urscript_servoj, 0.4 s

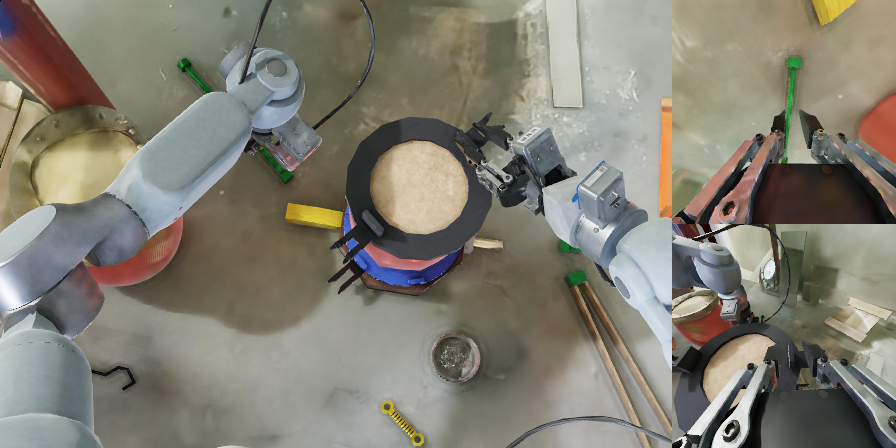R joints -48 39 -12 104 40 -19 -15, 493 -67 322, 54 68 -50, 78 -62 1, 32. L joints 25 -66 26 -57 56 -3 70, 520 234 69, 9 13 -99, -83 55 -1, 20. Camera 133 39 1247, 23 4 -97, 18 -98 0
servoj([-0.8337, 0.6853, -0.2130, 1.8188, 0.6913, -0.3258, -0.2619]) # right
rq_move(176) # right
servoj([0.4355, -1.1558, 0.4492, -1.0001, 0.9732, -0.0570, 1.2134]) # left
rq_move(205) # left

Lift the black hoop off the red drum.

servoj([-0.8419, 0.7053, -0.2331, 1.7701, 0.6682, -0.2876, -0.2718]) # right
rq_move(186) # right
servoj([0.4660, -1.1138, 0.2938, -1.0572, 0.7647, -0.0018, 1.3299]) # left
rq_move(211) # left
